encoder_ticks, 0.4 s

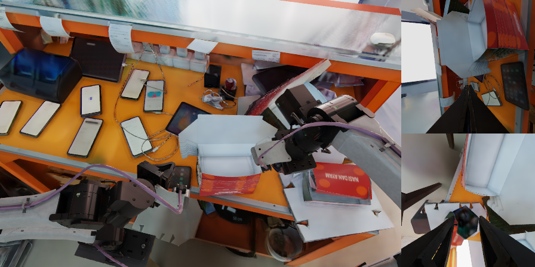R joints 39 94 91 -77 -1 -77, 253 -100 220, 12 13 -98, 89 43 17, 43. L joints -72 25 28 -37 -47 59, 172 178 226, 87 -32 -38, -39 5 -92, 0. Camera -97 37 812, 54 12 -83, 22 -97 0
2496,3120,3087,1173,2034,1176,43,1225,2336,2365,1630,1511,2718,0

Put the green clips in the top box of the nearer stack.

2579,3194,3156,1213,2034,1359,39,1225,2336,2365,1630,1511,2718,0
